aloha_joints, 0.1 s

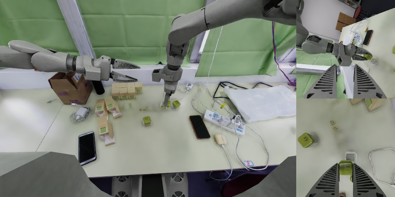R joints 37 -18 -128 -89 87 -58 20, 349 -93 80, -1 -1 -100, 95 -32 0, 40. L joints -19 74 113 -90 12 -59 5, 345 78 284, 17 -94 -29, -30 23 -92, 53. Base. Head 0 48. Camera -114 25 619, 67 -1 -74, 0 -100 1
[-0.339, 1.288, 1.974, -1.565, 0.216, -1.037, 0.085, 0.45, 0.653, -0.320, -2.235, -1.547, 1.522, -1.011, 0.346, 0.34, 0.000, 0.000, 0.000, 0.000, 0.836]

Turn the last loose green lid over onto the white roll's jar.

[-0.339, 1.288, 1.974, -1.565, 0.216, -1.037, 0.085, 0.45, 0.665, -0.344, -2.250, -1.560, 1.498, -0.998, 0.368, 0.30, 0.000, 0.000, 0.000, 0.000, 0.836]
